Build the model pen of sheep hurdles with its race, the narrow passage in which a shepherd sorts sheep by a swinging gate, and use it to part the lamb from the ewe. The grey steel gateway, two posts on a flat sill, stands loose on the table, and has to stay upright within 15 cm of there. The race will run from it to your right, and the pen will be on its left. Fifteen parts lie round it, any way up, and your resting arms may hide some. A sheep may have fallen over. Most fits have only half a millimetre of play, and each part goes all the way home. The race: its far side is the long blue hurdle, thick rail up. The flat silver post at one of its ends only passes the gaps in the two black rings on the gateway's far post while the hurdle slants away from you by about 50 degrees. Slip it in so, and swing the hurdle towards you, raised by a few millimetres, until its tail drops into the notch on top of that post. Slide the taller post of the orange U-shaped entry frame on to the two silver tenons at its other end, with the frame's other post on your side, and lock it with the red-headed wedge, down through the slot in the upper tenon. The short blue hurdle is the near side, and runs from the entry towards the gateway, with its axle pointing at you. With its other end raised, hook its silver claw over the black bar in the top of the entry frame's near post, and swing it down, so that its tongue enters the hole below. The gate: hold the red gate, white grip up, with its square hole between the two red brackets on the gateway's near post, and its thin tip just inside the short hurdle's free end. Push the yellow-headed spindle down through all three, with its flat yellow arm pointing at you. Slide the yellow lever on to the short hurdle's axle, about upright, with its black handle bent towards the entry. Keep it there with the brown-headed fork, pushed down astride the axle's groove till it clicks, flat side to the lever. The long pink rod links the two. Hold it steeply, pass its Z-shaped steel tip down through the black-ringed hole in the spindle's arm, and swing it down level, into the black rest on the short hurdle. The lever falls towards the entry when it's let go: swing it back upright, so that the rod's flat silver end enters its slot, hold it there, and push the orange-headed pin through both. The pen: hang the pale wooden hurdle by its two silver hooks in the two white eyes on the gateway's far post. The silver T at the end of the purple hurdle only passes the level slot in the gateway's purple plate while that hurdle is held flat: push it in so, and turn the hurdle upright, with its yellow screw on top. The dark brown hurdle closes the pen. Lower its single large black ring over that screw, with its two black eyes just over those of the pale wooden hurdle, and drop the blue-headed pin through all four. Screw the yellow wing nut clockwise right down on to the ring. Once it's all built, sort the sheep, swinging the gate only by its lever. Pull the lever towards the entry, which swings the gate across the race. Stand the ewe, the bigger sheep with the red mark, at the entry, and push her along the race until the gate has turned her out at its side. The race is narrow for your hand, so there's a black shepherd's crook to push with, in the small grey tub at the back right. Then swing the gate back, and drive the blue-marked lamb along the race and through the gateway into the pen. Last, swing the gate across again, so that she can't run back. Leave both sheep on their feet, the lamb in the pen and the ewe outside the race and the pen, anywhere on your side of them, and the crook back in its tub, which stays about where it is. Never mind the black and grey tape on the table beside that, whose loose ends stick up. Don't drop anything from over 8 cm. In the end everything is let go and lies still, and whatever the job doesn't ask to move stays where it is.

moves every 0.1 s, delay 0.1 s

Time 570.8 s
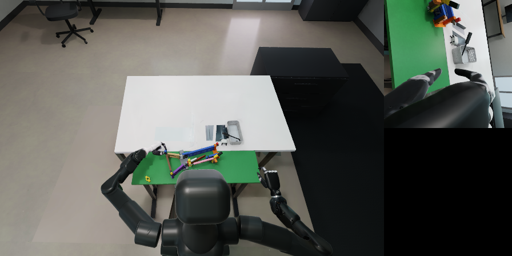C556 R596767357458552574512422561022e633741259 L453790400572568485521499598013e394748324

L500510498
L500508498
L500506498
L500505498
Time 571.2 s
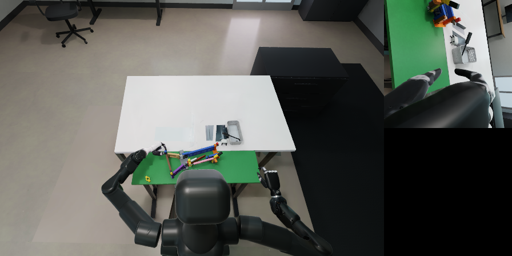C556 R596767357458552574512422561022e633741259 L453791400572568485521499598013e395749324

L500505498
L500506498
L500505498
L500503498
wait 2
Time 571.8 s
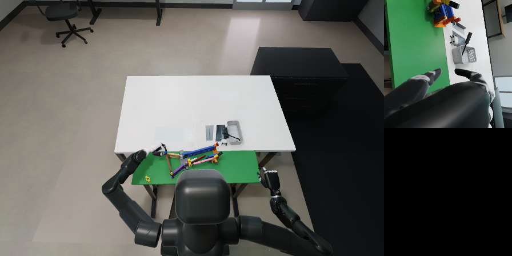C556 R596767357458552574512422561022e633741259 L453793399572568485521500598013e395749324

L499501500500500500519
L499500500500500500519
L500500500500500500511
hold
hold
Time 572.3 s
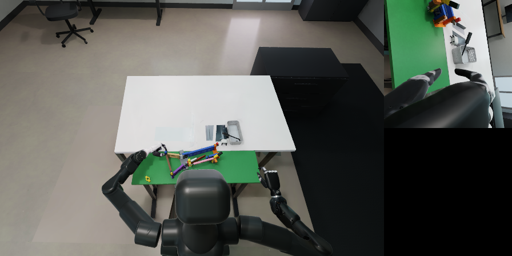C556 R596767357458552574512422561022e633741259 L453793399571568484521500598020e395749324

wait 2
L497491501
L493484501
L491479503
L489477504
L493483504
L496491503
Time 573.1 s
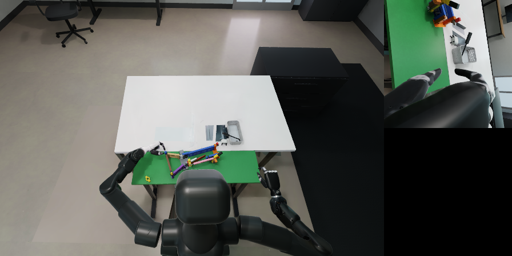C556 R596767357458552574512422561022e633741259 L451788399571568484522501598020e393746324

L499496501
L500497500
L501498500
L500498500
L500498500
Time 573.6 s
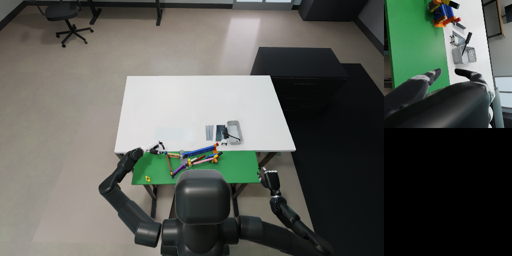C556 R596767357458552574512422561022e633741259 L450787400571569484521500598020e393745324

hold
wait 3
L496502495502502504500
L492504489504505507500
L487506484506507511500
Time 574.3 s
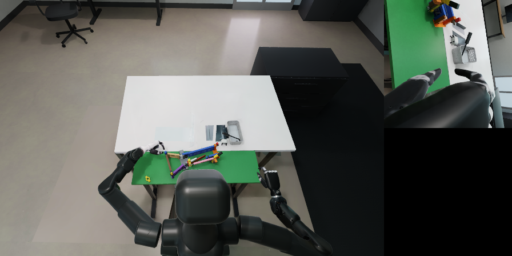C556 R596767357458552574512422561022e633741259 L449786399569570484523499597020e392745323

L484508480507508513500
L480509475509511515500
L477511471511512517500
L474513469511512519500
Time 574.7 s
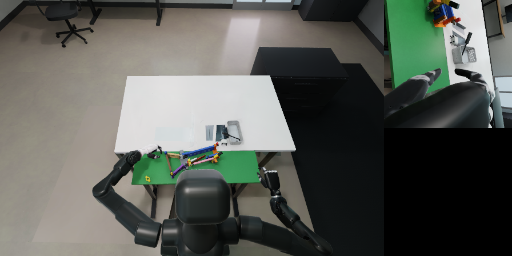C556 R596767357458552574512422561022e633741259 L444788391552584485537493593020e387741318

L474513467510512519500
L475512467510513519500
L475511466511513518500
L475512466511512518500
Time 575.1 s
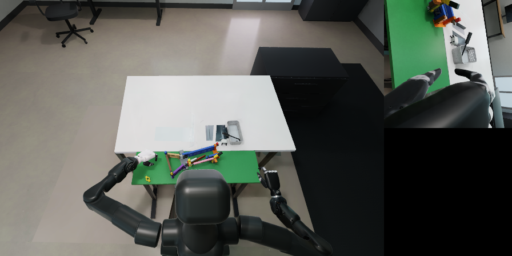C556 R596767357458552574512422561022e633741259 L435792380525596493555491583020e381735309

L474513466510512519500
L477512468508511517500
L479510471508510515500
L482509475507508513500
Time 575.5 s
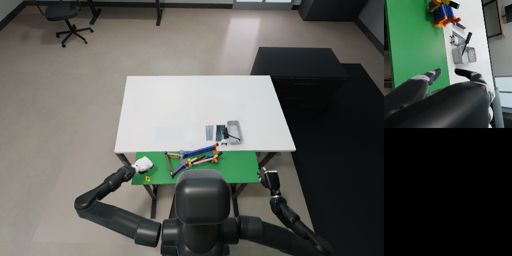C556 R596767357458552574512422561022e633741259 L428795370503600504569495573020e376731301

L485509477505507511500
L491513486502504506500
L494517494e500511495
L498513498e501511498
